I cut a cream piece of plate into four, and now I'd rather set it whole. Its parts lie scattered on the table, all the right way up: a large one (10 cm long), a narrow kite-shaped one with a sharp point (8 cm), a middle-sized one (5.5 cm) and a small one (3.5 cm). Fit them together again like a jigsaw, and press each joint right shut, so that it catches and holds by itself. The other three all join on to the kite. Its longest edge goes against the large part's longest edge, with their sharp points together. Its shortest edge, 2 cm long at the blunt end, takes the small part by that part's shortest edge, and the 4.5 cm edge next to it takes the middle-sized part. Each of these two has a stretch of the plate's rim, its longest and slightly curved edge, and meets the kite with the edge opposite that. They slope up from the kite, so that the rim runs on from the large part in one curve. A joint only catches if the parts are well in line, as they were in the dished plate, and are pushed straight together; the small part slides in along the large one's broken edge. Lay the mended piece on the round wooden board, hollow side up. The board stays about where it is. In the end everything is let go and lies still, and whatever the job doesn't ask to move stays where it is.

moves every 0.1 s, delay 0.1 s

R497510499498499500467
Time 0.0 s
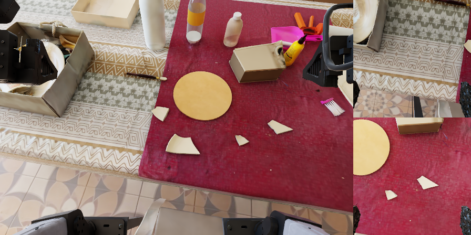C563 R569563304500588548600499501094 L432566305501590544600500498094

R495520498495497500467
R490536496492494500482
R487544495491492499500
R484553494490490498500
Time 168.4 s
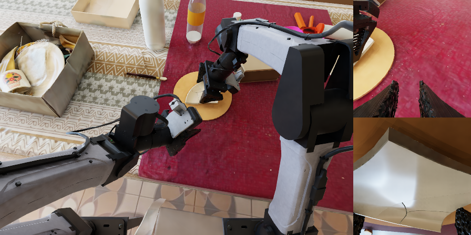C563 R521631342462592500506502400085 L515615301582545537542499409022

R502508501
R502510500
R502510498
R502510497
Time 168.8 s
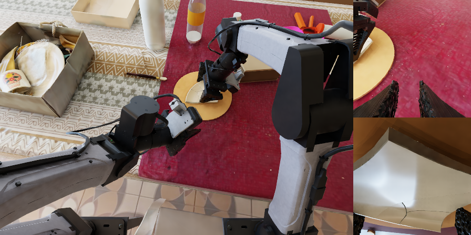C563 R521632343462592501506504400085 L515615301582545537542499409022

R502510497
R502509497
R502510497
R502509497
R502508496
R502508496499500499514
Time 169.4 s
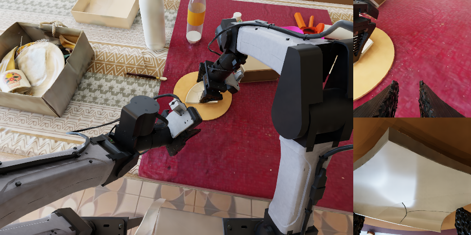C563 R521633343462592501506504400085 L515615301582545537542499409022

R502508496499500499510
R502508496499500499507
R502507496
R502506496
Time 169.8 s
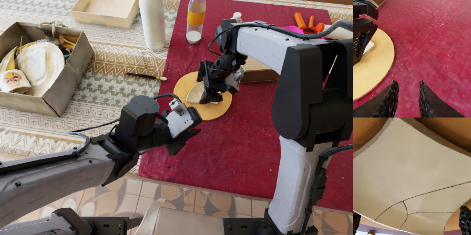C563 R521633343462592502506505400093 L515615301582545537542499409022

R502506496
R502505496
R502504497
R502504497
R501504497
R501504497
R502504497
R502504497
R502504497
R502504497
R502504497
R501503497
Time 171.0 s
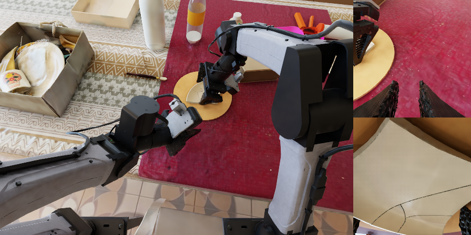C563 R521634343462592502506504400093 L515616301582545537542499409022

R501503498
R501503498
R501503498
R501503498
R501503498
R501503498
R501503498
R501502498
R501502498
R501502498
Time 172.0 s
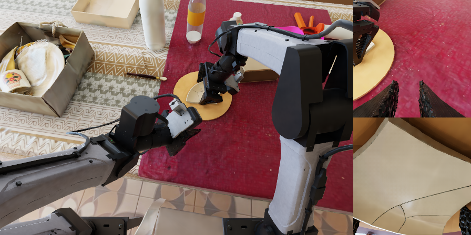C563 R521634343461592502505504400093 L515616301582545537542499409022

R501502498
R501493498
R501484497
R501471496
R502458494
R502448492
R502441492
R502440490
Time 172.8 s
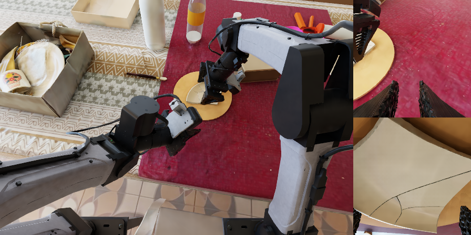C563 R522630341462593498505499400093 L515616301582545537542499409022

R503439491504500500500
R502443492504500501500
R502448492504500501500
R501457494504499501500
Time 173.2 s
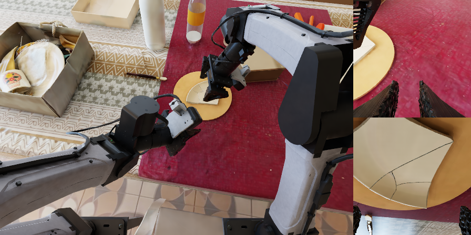C563 R523622339463593498505499400093 L515616301582545537542499409022

R500463495504499501500
R499465498504499501500
R499466499505499501500
R499466500506499501500
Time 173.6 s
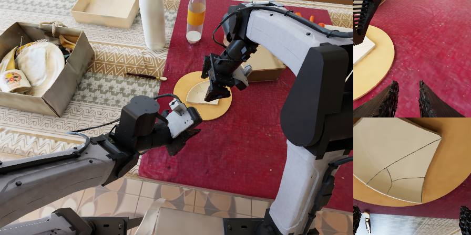C563 R523621338463593496505498400093 L515616301582545537542499409022

R499467500505499501500
R499467500505499501500
R499467500505499501500
R499468500506499501500
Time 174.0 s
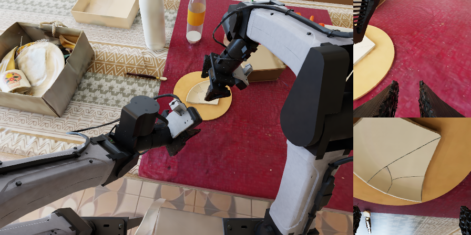C563 R523620338463593496505498400093 L515616301582545537542499409022

R499469500506499501500
R499472500505499501500
R499476500504499501500
R499479500504499501500
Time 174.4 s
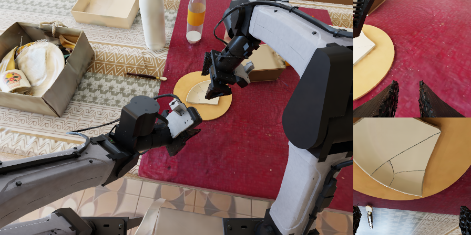C563 R523617338463593498505500400093 L515616301582545537542499409022

R499480499503499501500
R499480499503499501500
R499480500503500501500
R499480500504500500500
R499480500504500500500
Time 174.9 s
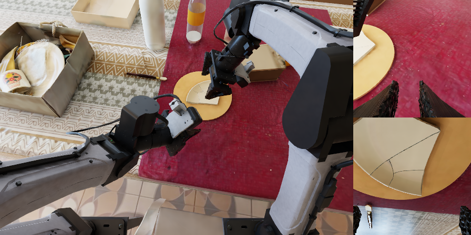C563 R523617338463593498505499400093 L515616301582545537542499409022

R499480500504500501500
R499480500504500501500
R499480500504499501500
R499480500504500501500
R499480500504500501500
R499480500504500501500
R499480500504500501500
R499480500504500501500
R499482500503500501500
R499488500
R499495500
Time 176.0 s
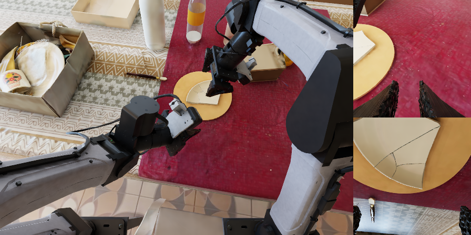C563 R523612338462593501505503400093 L515616301582545537542499409022

hold
hold
hold
hold
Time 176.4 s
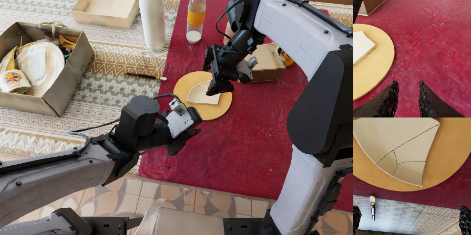C563 R523612338462593501505503400093 L515616301582545537542499409022

done
